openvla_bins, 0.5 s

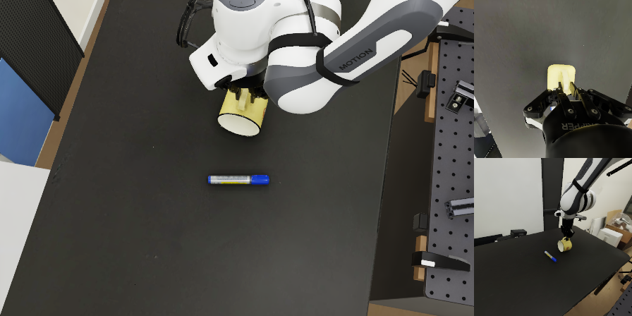R 18 -124 955, 3 27 96, 97 24 -9, 27. Camera 989, 0 -30 -95

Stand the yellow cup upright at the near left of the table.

127 131 126 197 147 122 76
